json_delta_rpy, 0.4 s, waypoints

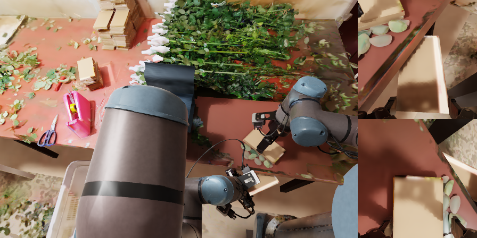R 352 -205 17, -19 17 -97, -72 65 26, 87. L 196 -128 -41, 20 -41 -89, -90 -44 0, 78. Camera 51 27 781, 47 14 -87, 9 -99 -11

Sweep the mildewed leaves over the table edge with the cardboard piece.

{"right": {"position": {"x": -5.1, "y": 5.0, "z": 1.0}, "rotation": {"roll": 0.0, "pitch": 0.0, "yaw": 0.8}, "grip": 1.00}, "left": {"position": {"x": 0.1, "y": 0.3, "z": 0.0}, "rotation": {"roll": 0.0, "pitch": 0.0, "yaw": 0.1}, "grip": 0.42}}
